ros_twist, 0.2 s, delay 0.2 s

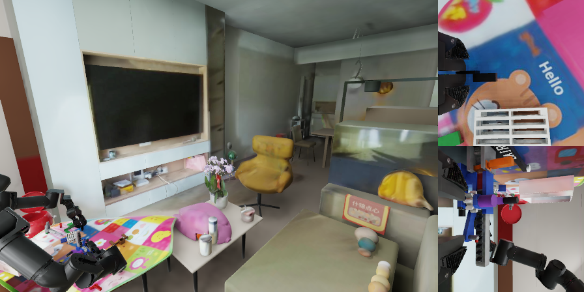R 362 -103 145, 14 99 1, 1 -1 100, 49. L 581 310 41, 23 -11 -97, -86 45 -25, 4. Camera -243 -1218 1021, 89 39 -24, 41 -91 0

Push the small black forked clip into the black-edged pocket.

right_twist: {linear: {x: 0.000, y: 0.000, z: 0.000}, angular: {x: 0.00, y: 0.00, z: 0.00}}
right_gripper: {position: 0.049}
left_twist: {linear: {x: -0.001, y: 0.003, z: -0.006}, angular: {x: 0.00, y: 0.00, z: 0.00}}
left_gripper: {position: 0.000}
